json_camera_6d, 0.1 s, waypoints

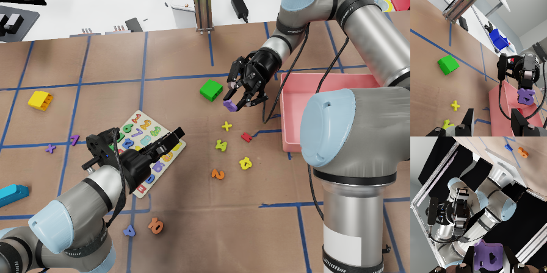R 68 -84 663, -61 73 -32, 64 69 35, 33. L -73 -4 629, 57 -51 64, 61 -26 -75, 44. Camera 808, -6 -41 -91
{"right": {"position": [0.068, -0.084, 0.663], "rotation": [-0.470, -0.009, 0.883, 0.639, 0.686, 0.347], "gripper": 0.033}, "left": {"position": [-0.073, -0.004, 0.629], "rotation": [-0.548, -0.821, -0.161, 0.608, -0.259, -0.751], "gripper": 0.044}}

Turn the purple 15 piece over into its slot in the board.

{"right": {"position": [0.011, -0.065, 0.632], "rotation": [-0.561, 0.076, 0.824, 0.557, 0.771, 0.308], "gripper": 0.000}, "left": {"position": [-0.021, -0.016, 0.603], "rotation": [-0.554, -0.773, -0.309, 0.565, -0.076, -0.822], "gripper": 0.044}}
